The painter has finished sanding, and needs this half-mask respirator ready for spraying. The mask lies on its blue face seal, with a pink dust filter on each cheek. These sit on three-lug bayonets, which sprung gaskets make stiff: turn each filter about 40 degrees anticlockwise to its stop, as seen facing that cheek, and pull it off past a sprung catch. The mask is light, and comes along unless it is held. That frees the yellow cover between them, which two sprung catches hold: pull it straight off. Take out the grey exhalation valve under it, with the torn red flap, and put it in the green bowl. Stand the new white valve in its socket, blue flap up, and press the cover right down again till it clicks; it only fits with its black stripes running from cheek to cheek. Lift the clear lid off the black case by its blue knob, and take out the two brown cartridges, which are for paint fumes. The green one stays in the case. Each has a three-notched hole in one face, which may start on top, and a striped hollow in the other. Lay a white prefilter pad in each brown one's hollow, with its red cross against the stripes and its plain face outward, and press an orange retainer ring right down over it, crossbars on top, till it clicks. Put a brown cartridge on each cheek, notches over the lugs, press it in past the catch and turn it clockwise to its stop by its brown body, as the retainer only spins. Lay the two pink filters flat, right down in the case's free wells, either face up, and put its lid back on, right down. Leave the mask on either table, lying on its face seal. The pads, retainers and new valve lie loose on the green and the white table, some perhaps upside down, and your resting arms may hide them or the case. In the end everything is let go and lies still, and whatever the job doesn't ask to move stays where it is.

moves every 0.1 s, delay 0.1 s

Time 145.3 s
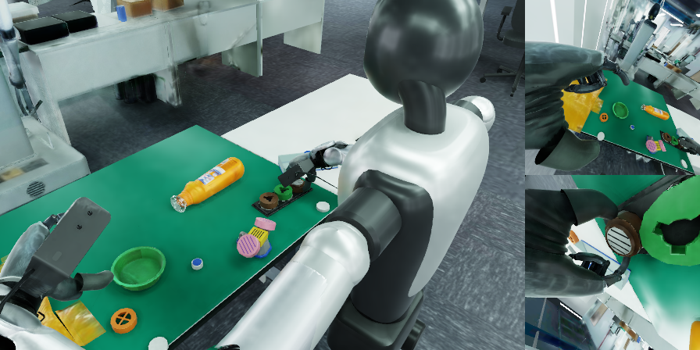C535 R535710538500600501435500576057e613662499 L439604361554554564572509431096e481620301

R498498498
R499495498
R499492499
R499492500
R500489502
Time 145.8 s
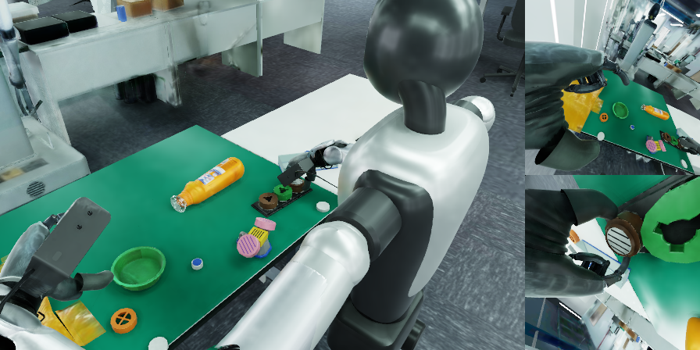C535 R535708537500600500434500575057e614662499 L439604361554554564572509431096e481620301

R500486502
R501484502e500502497
R501484502e499502496
R499486499
R499492500
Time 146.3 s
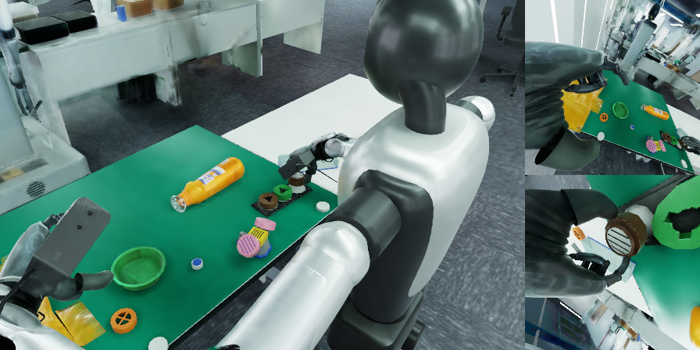C535 R535701537501600500434500575057e614662499 L439604361554554564572509431096e481620301

R499497501
hold
hold
R487496483496496506500e498502496
R456484436485487520500e492509482
R429462381474477537500e485516465
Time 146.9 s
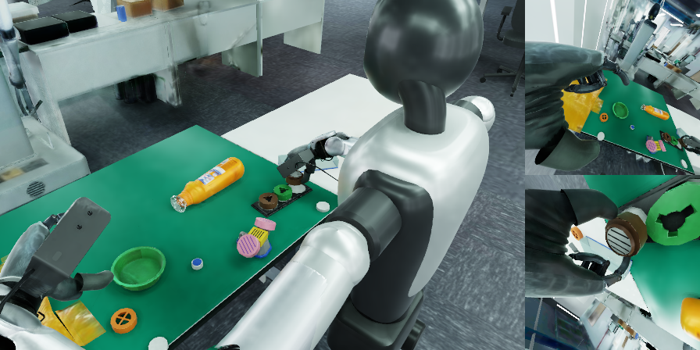C535 R527698527487599491429497570057e612664495 L439604361554554564572509431096e481620301

R454471415482484525500e490511474
R463453408478484528500e489511470
R462418386468481542500e487512459
R477440419479486528500e489508469
R492449447483491521500e493505475
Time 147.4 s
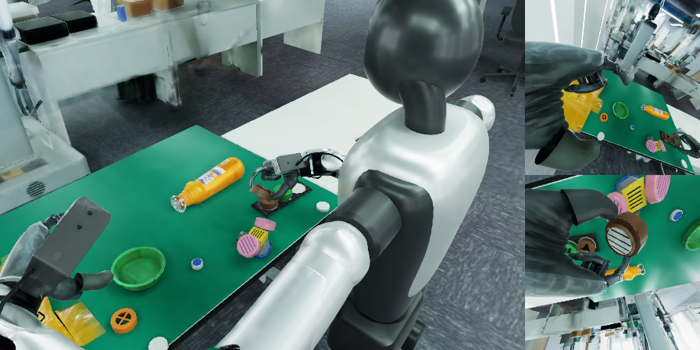C535 R505669476447563443417475550057e607669480 L439604361554554564572509431096e481620301

R496451458484493520500e495504479
R499472473491496511500e496502487
R501496495
hold
hold
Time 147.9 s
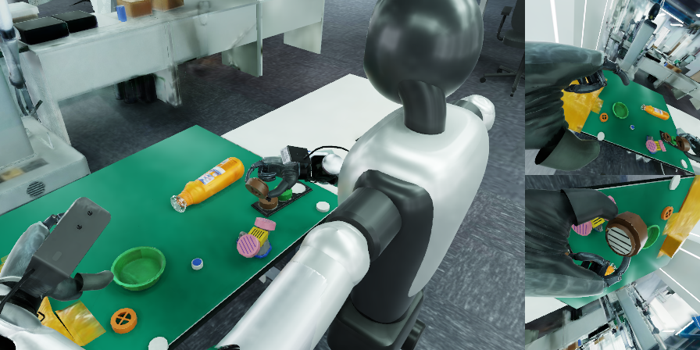C535 R504657466441545433419468550057e605670474 L439604361554554564572509431096e481621301

hold
L499504502501499499500e501504501
L497514507503498496500e502512503
L494529515505497492500e504523507
L493543524507495488500e506533512
L496552534509494484500e509541516
L501560544511494479500e513546522
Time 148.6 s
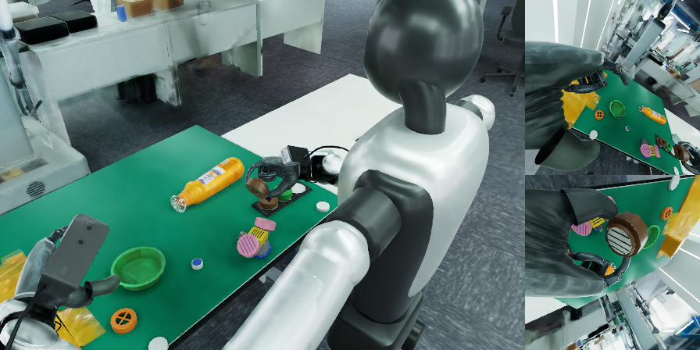C535 R504657466441545433419468550057e605670474 L436620370556539573579503438096e484632306

L507565555511494476500e516549529
L516566566510495472500e519550535
L528562575509497469500e523548541
L540556583508499467500e526544545
L551546587507501466500e529539548
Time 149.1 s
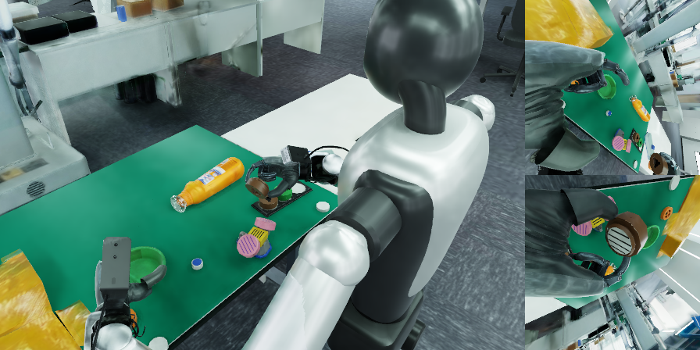C535 R504657466441545433419468550057e605670474 L446653405558497582577470444096e494655323

L561535588504504466500e530532549
L568524584503508468500e530525548
L572512576502510471500e528519546
L569503566500510475500e526513540
L562496553500510480500e522508534
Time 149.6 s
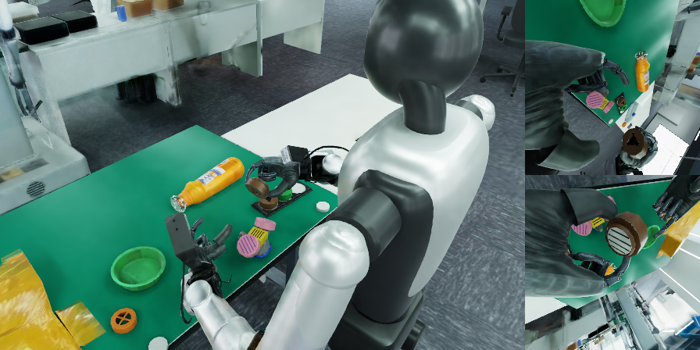C535 R504657466441545433419468550057e605670474 L479665445556464575544436437096e507667344

L548493538501508485500e517505526
L529494522501505491500e510502516
L512497509500502497500e504501507
L502499502
hold
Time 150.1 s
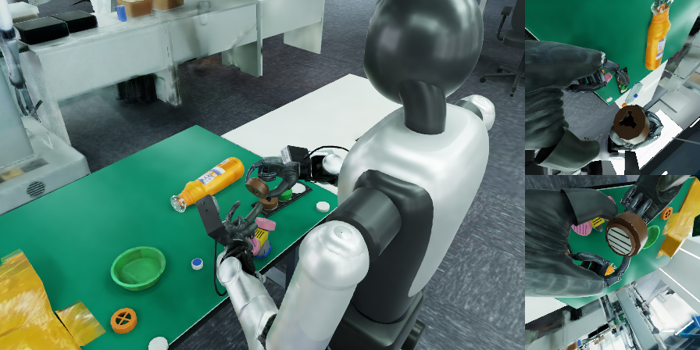C535 R504657466441545433419468550057e605670476 L493664455556456570529431434096e513669352

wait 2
R501504498505497500500e500498507
R505518496518491498500e502495523
R512539499534485496500e505489542
R524560512545479493500e510481556
R539575534550476487500e514473562
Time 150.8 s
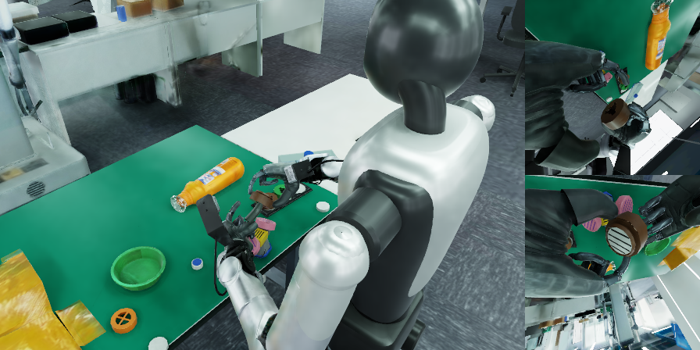C535 R510672465458574447410459515057e608665488 L493664455556456570529431434096e513669352

R551578558549477482500e517467560
R558569573543480480500e519465552
R555550572534485481500e517469540
R538527551520492487500e512479524
R515508523508498495500e505491510
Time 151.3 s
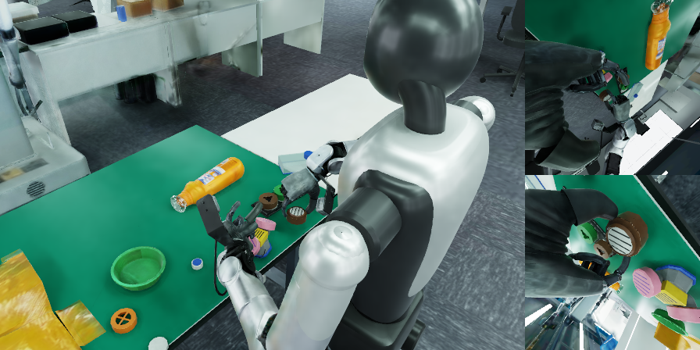C535 R536703493496600499406496466057e615653510 L493664455556456570529431434096e513669352

R502501506
hold
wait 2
R499506501
R499512500
R500515498
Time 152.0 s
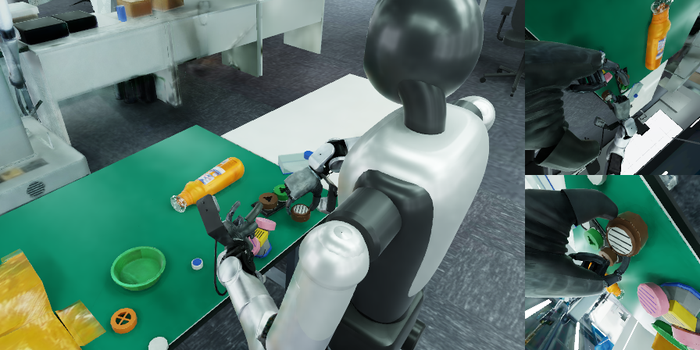C535 R536705495496600502406497466057e616651512 L493664455556456570529431434096e513669352

R501515498
R501512498e495498501
R500510498e495496503
R499508502
R499505501499500500522
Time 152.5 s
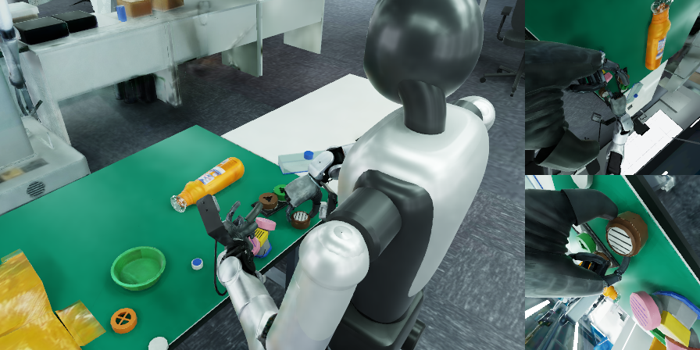C535 R537711495497600502406497466057e614652511 L493664455556456570529431434096e513669352

R499501499499500500522
R500500499500500500509
hold
R500494499500500500511
R500489500500500500511
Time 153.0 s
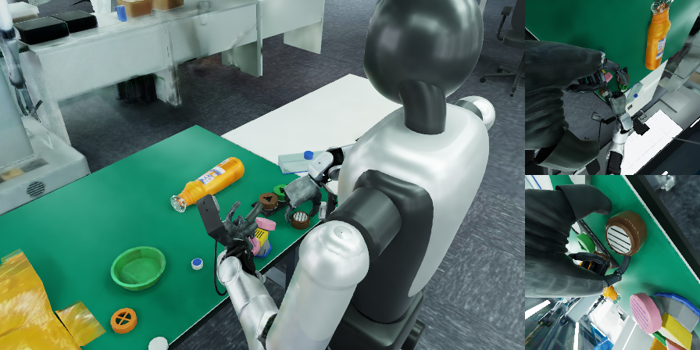C535 R537711494497600501406497466075e614651511 L493664455556456570529431434096e513669352

R500485502500500500507
R500484502
R499484502
R499485502
R499487502e502491508
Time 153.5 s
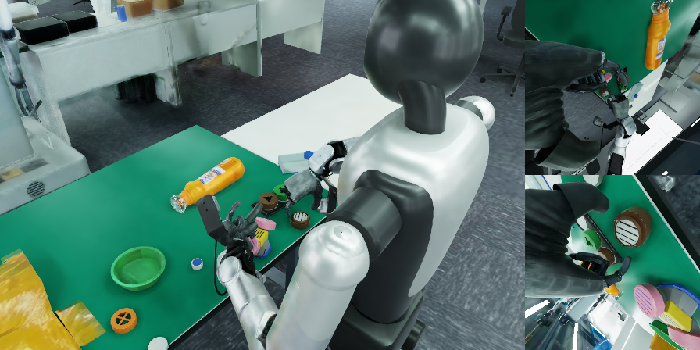C535 R537704494497600501406498465080e615649513 L493664455556456570529431434096e513669352

R500492501e501493506
R500497502
hold
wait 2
R495499502500502501500e499501499
R482495506501508504500e493505495
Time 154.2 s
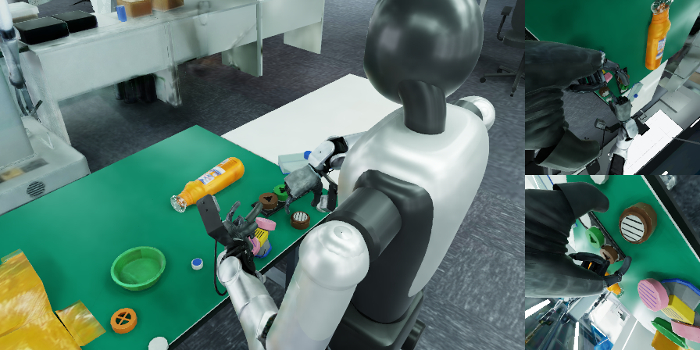C535 R536702495496600501406497467080e614648514 L493664455556456570529431434096e513669352

R464489510502515507500e486510489
R453485515502522508500e479514483
R449482519501528508500e475516478
R453484522499531507500e474517473
R462489523497534505500e473517469
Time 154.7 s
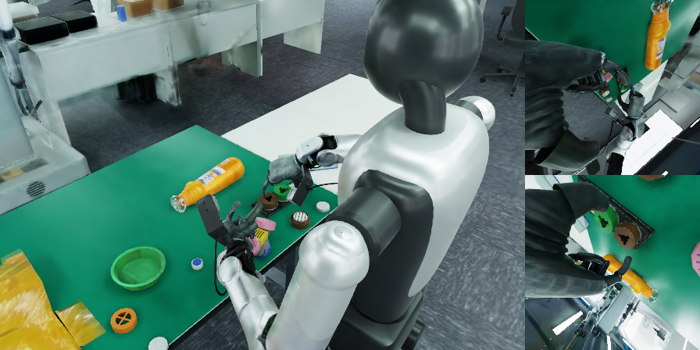C535 R514694507486599510402485510080e605654506 L493664455556456570529431434096e513669352

R474496522494535501500e475515467
R485504517492532498500e476512467
R495511510491529495500e479510469
R502515504491524493500e483508472
R504515499492517494500e488505478
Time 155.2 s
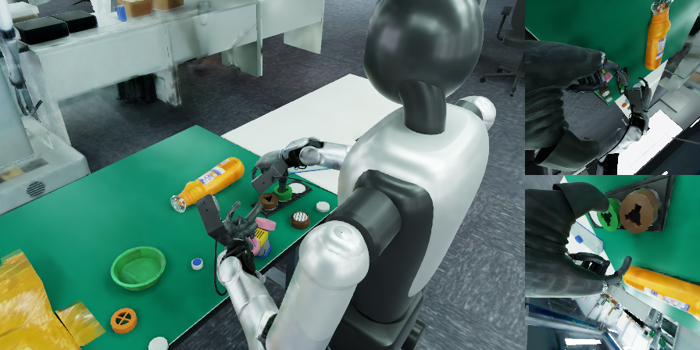C535 R508696516495600506420493559080e595659493 L493664455556456570529431434096e513669352

R503510497495510497500e493503487
R501505497498504499500e498502494
R500502498
hold
hold
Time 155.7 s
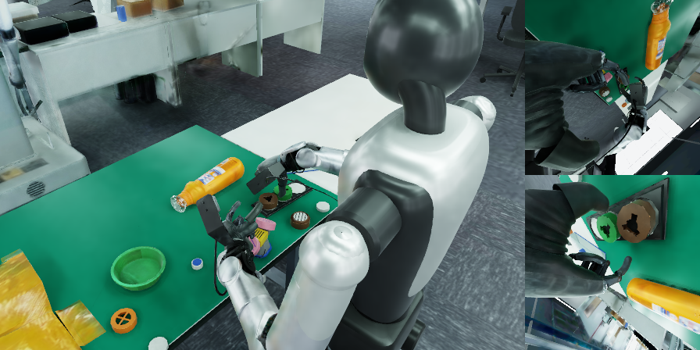C535 R509699516499600500428499569080e592661487 L493664455556456570529431434096e513669352

hold
R500506498
R501511497
R501515495
R500513496
R500512497
R500511498
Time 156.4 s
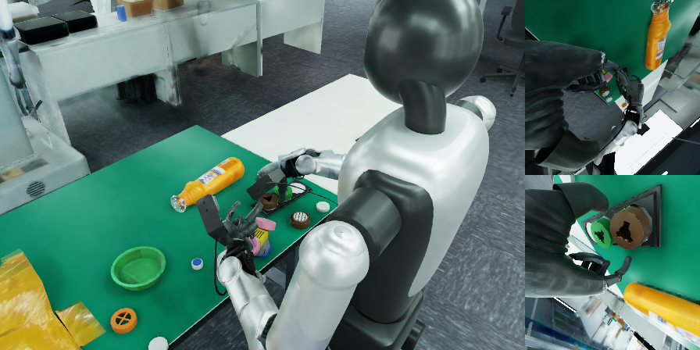C535 R509705515499600500428499570080e592661486 L493664455556456570529431434096e513669352

R500512498
R500512499
R500506499500499499470
R499500499500499500470e497500495
R498499500500500500489e497501495
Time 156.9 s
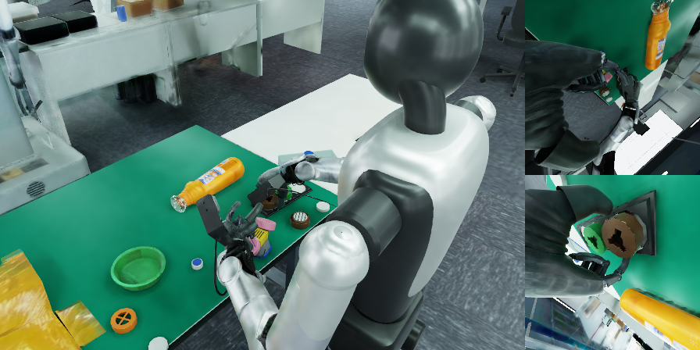C535 R509709515500600501428499569058e592661486 L493664455556456570529431434096e513669352

R499500498
R500496499
R500493500
R500490501
R501488502
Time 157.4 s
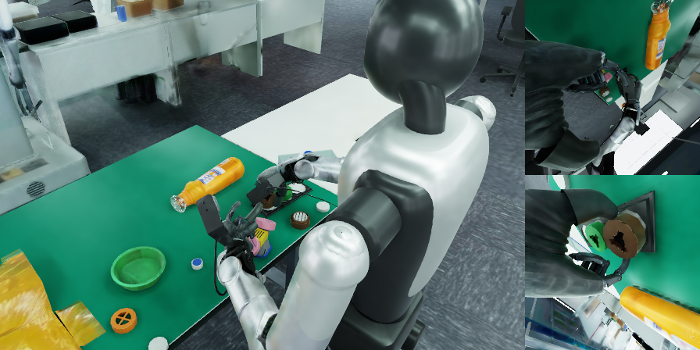C535 R509707514500600500428500569058e591661485 L493664455556456570529431434096e513669352

R500486502
R500486502
R500486501
R501485502
R501485502
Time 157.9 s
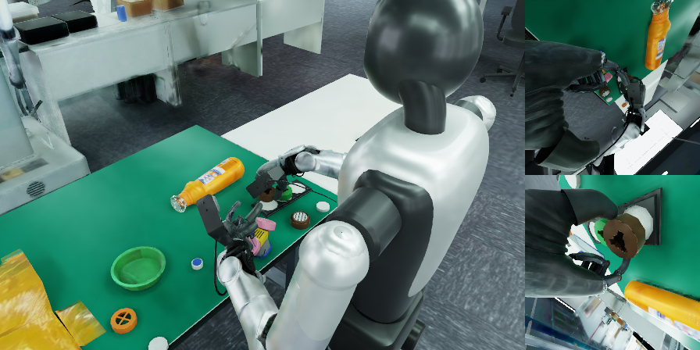C535 R509700514500600500428500569058e591661485 L493664455556456570529431434096e513669352

R500485502
R500489501e497501494
R499494502e497501494
R499499498
hold
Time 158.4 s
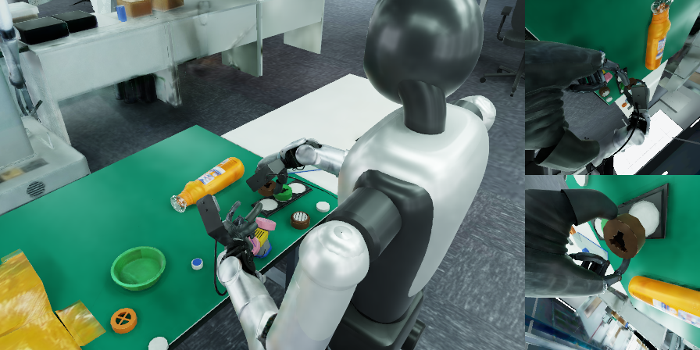C535 R509695514500600500428500570058e591661484 L493664455556456570529431434096e513669352

hold
hold
hold
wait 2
R498499496499499502500e502501500
R492495484494496508500e504503498
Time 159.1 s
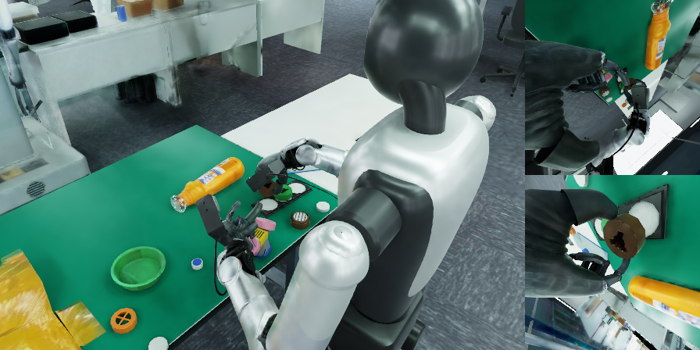C535 R508695514499600499428500569058e592662483 L493664455556456570529431434096e513669352

R486489468489492515500e508506495
R484481455485489520500e512509493
R486473446482487524500e515510492
R490464442479487527500e517511490
R497457443478487527500e518511489
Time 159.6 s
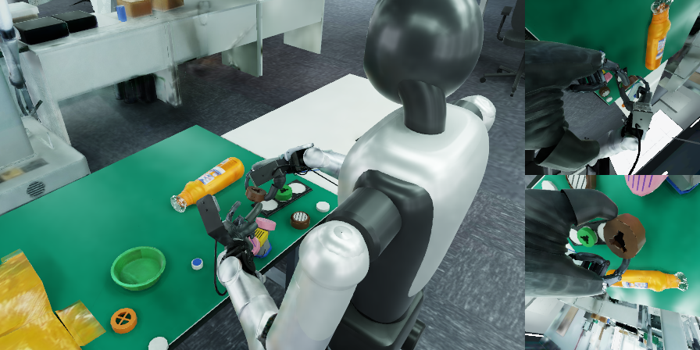C535 R500681489463587466418487555058e597666480 L493664455556456570529431434096e513669352

R504453447478488527500e518510489
R510453455479490525500e518509490
R513460465482492520500e515507491
R513468476486494515500e512505494
R509482487492497509500e508503497
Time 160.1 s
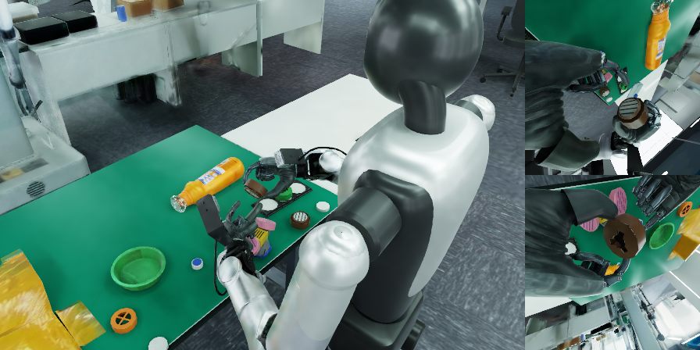C535 R504658468442548434418470549058e604670475 L493664455556456570529431434096e513669352

R504494496497499503500e504501499
hold
hold
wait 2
L504497504500500500489
L507494508500500500489
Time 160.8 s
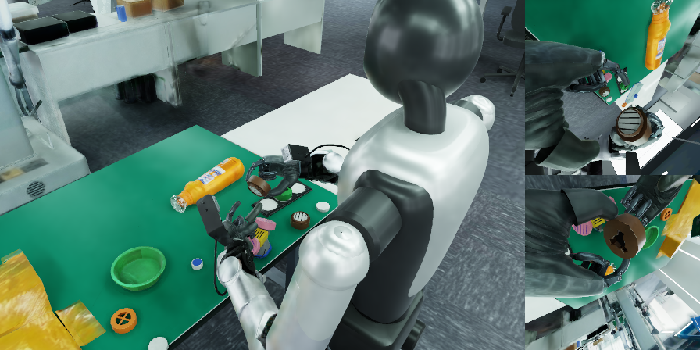C535 R505656467442545432419469549058e605670474 L493663455556457571529431434091e513669353

L510493510
L510493510
L509493509
L507494508
L506494507
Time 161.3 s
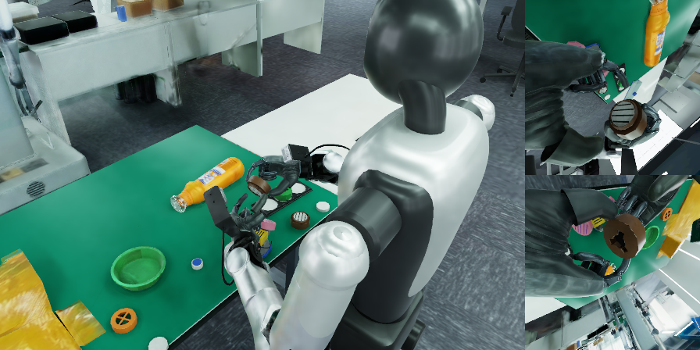C535 R505656467442545432419469549058e605670474 L497660460556456570529431434086e515669356

L506494507
L505494507
L505495506
L505494506
Re502499505 L504496504500500500469
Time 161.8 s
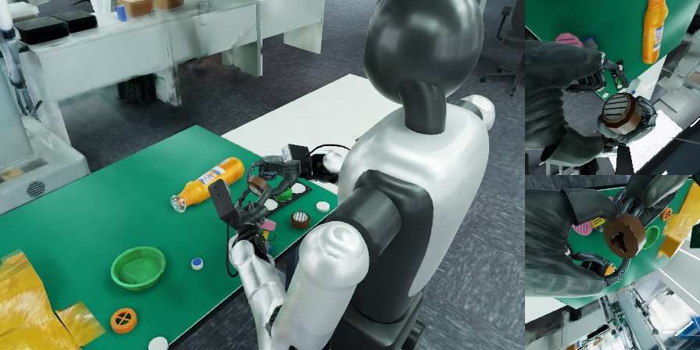C535 R505656467442545432419469549058e605670475 L500658463556456571529431434086e516669359

Re502499506 L502498502500500500469
L501500500500500500492
hold
R500500499500500501526
R500500499500500500526
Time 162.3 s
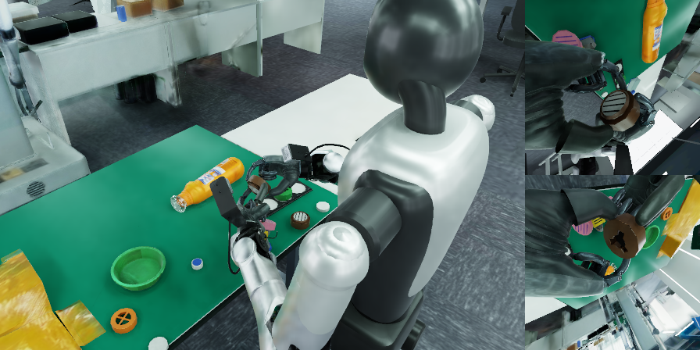C535 R505656467441544432419468549066e605670476 L500657464556456571530431434057e516669359

R500501499500500500513
hold
R502498503
R504497505
R504495507
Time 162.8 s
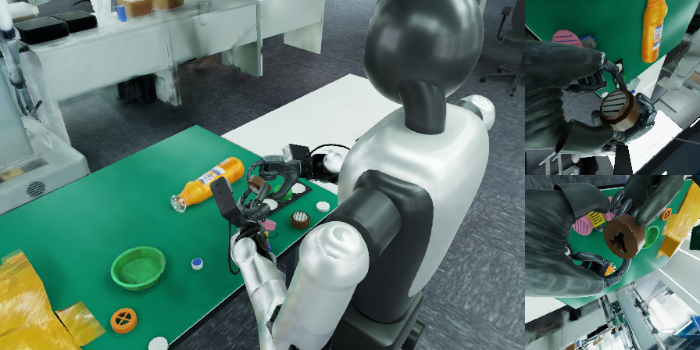C535 R505656467442544432419468549076e606670476 L500657463556456571529431434057e516669359

R504496507
R504496506
R503496505
R503497504
R503497504
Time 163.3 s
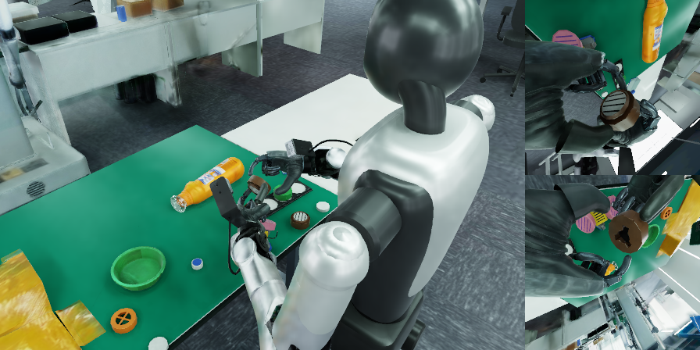C535 R507654470442544432419468549076e607670478 L500657463556456571529431434057e516669359

R502497504
R502497504
R503497504
R503497505
R502497505
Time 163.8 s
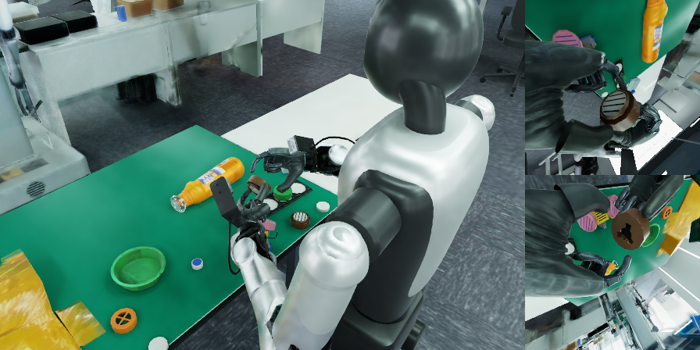C535 R508652471442544432419468549076e608670479 L500657463556456571529431434057e516669359

R502497504
R503497504
R503497504 Le495499499
R502498504 Le495499499
R501499503
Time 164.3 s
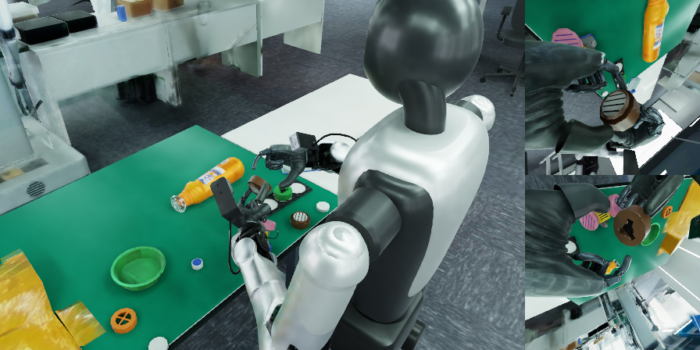C535 R510651473442544432419468549076e608670480 L501657463556456570529431434057e516669359

hold
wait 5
L500501500500500501500e498500500
L501501501499501505500e495499500
L502503501499501511500e491498500
L503504501499502517500e487497499
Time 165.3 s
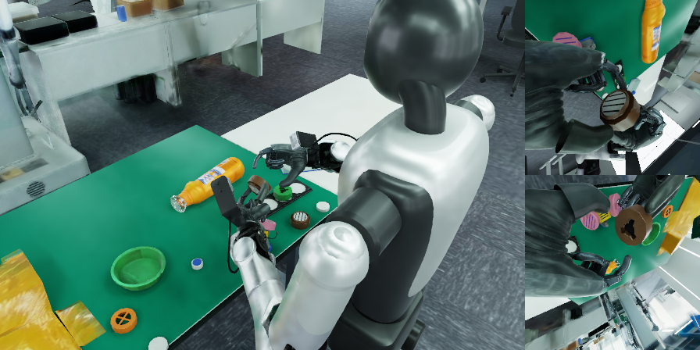C535 R510651473441544432419468549076e609670480 L501657464559461570534433434057e513668359

L503506501498503521500e483496499
L503507501498503525500e480495498
L503510499499504529500e477493498
L503513497499506532500e475492497
L501516496498507534500e473490496
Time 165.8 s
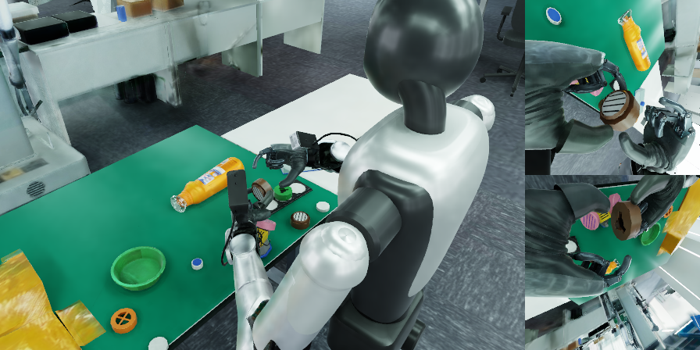C535 R510651473441544432419468549076e609670480 L503662463575496566557455432057e503665358

L499519493498508536500e471488496
L496524490497510537500e471486495
L492528487496512538500e471485494
L488531483495513538500e471483494
L483533479494513537500e472482492
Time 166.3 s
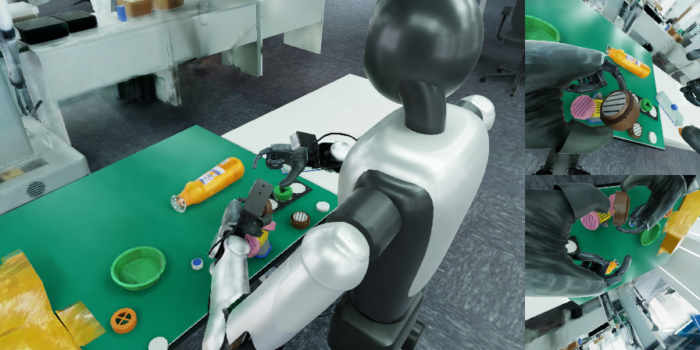C535 R510651473441544432419468549076e609670480 L502675458570551550561494421057e489659355

L477534476493513536500e474481492
L472534473492514534500e476481492
L467533470490514532500e478480491
L464531468489513530500e480481491
L462527467489512527500e482481491
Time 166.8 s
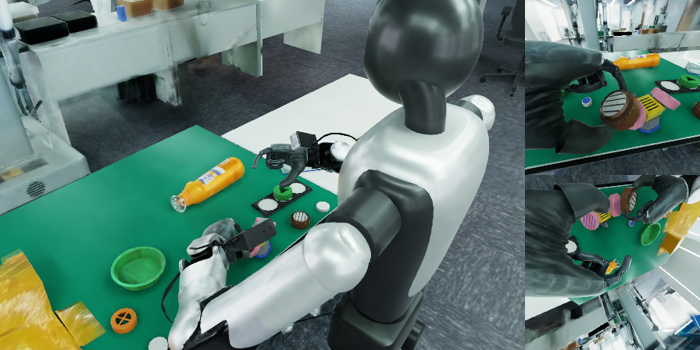C535 R510651473441544432419468549076e609670480 L488693444536590525535512407057e478649351

L462524467489510524500e484483491
L463519469489508521500e487485491
L467515471490507517500e490487492
L472510476492506513500e492489494
L478507482494504510500e494492496
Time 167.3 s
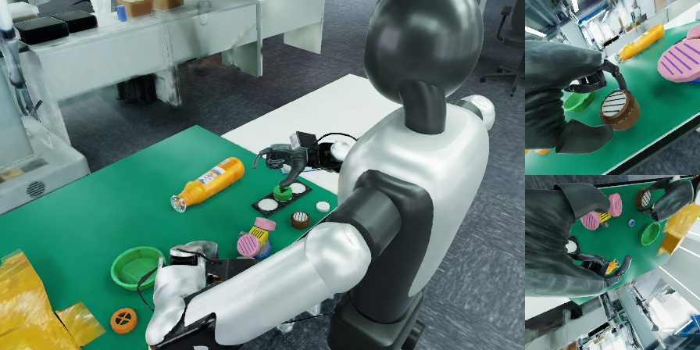C535 R510651473441544432419468549076e609670480 L471702429504600505517504401057e472643348

L487504489496502506500e496495497
L495502495498500502500e499498499
L498501498
hold
hold
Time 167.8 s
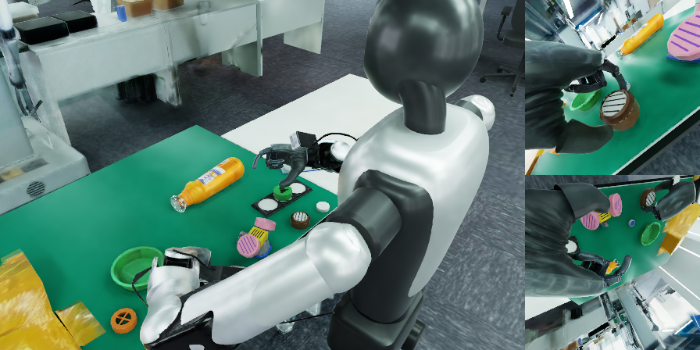C535 R510651473441544432419468549076e609670480 L468703426499600501515502401057e471641347

hold
L500514500
L500528500499501499500
L504525500
L504514501
L502505501500500499522e507509501
L502502501500500499522e506507499
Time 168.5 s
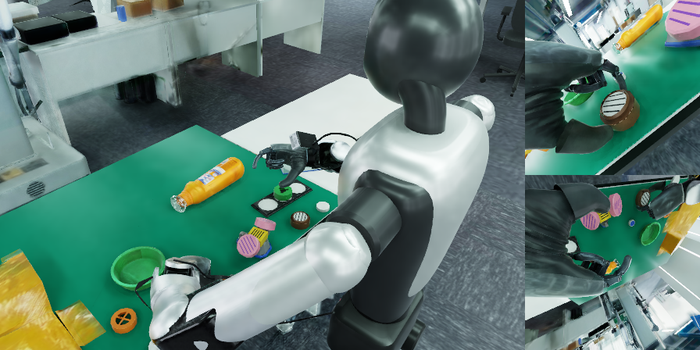C535 R510651473441544432419468549076e609670480 L467711426500600501515501401061e473644350

L503502500500500499510
L502501500
L502487500
L501473500
L497466501501499501509
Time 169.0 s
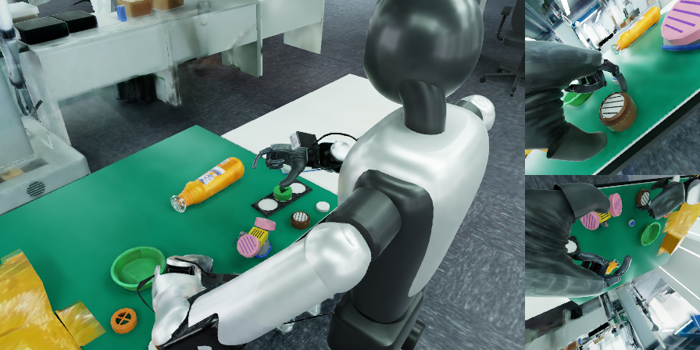C535 R510651473441544432419468549076e609670480 L469707426501600500514500401073e473644349

L497466500501499501509
L498480499500500500505
L497493500
hold
hold
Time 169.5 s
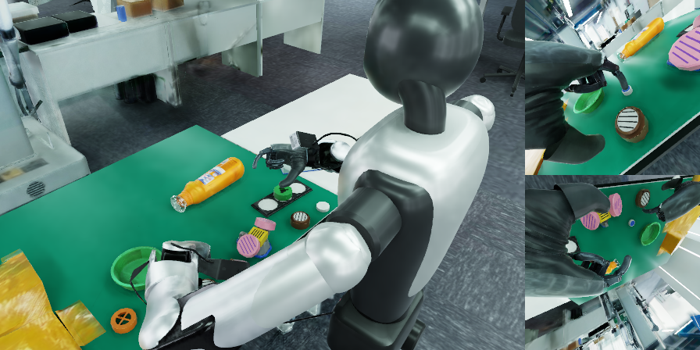C535 R510651473441544432419468549076e608670480 L468698426501600501515501401080e470641345

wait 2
R493508500500502496500e497499499
R478530501500508488500e488498497
R464554499501514479500e479496493
R461569496503518474500e472494490
R468569495505518474500e471492489
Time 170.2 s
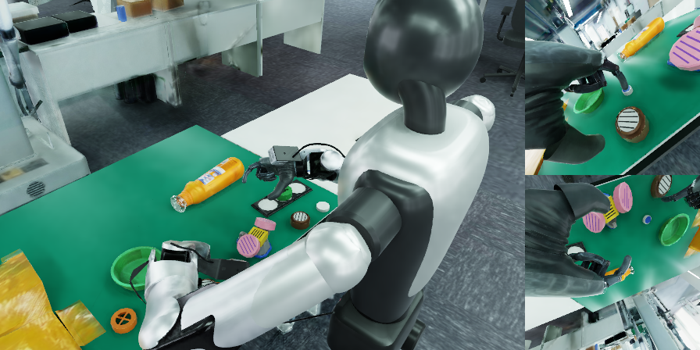C535 R498672475443562445425489565076e602668478 L468698426501600501515500401080e470641345

R479557495506514478500e475492491
R489534496505508486500e483494494
R496512496503503495500e493497497
R498501497
R499500498
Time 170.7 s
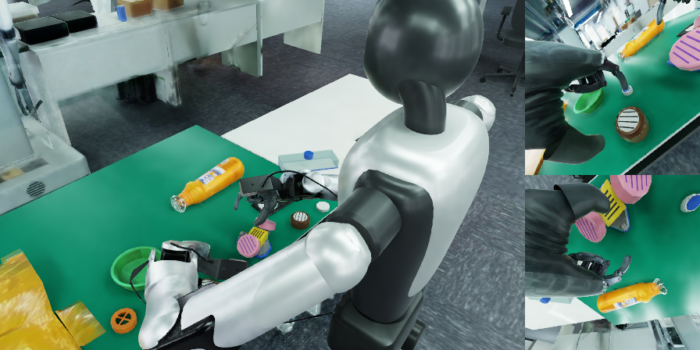C535 R492688474451576458434500576076e595666476 L468698426501600501515500401080e470641346

hold
R500501498
R500500498
hold
L504500504503500499500e502502501
L513500514508502496500e506508504
L525499527514503492500e512516510
L534496535520503489500e517521513
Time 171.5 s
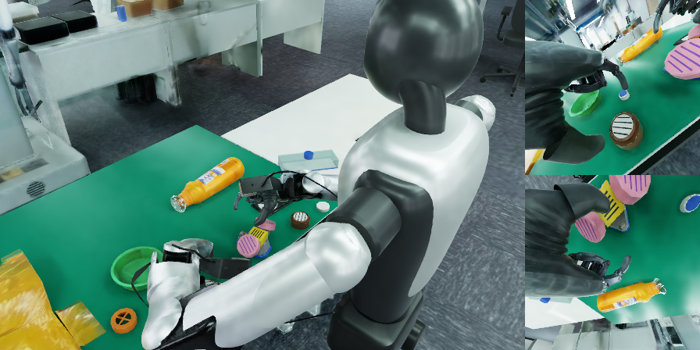C535 R492688474451576458434500575076e595666476 L473697432506599512513511401080e473644347

L539494537523502487500e521524514
L538493533522500486500e523524514
L533492528520499488500e523522512
L525493520516499491500e520517510
L516496512510499494500e513511506
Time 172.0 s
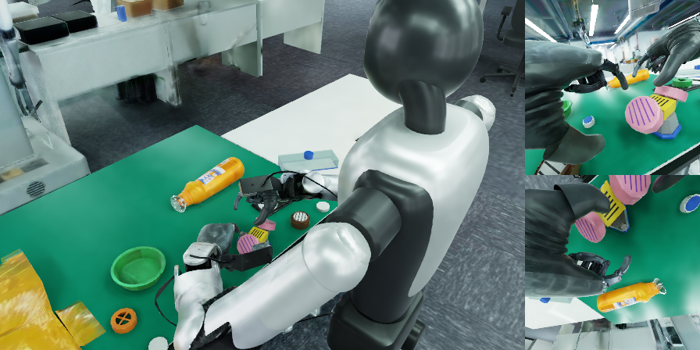C535 R492688474451576458434500575076e595666476 L489693448526584547517544412080e482653353

L507498505504499497500e506505502
L502499501
hold
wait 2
R500505499500500500508 L502503502
R500509499500500500508 L504506504
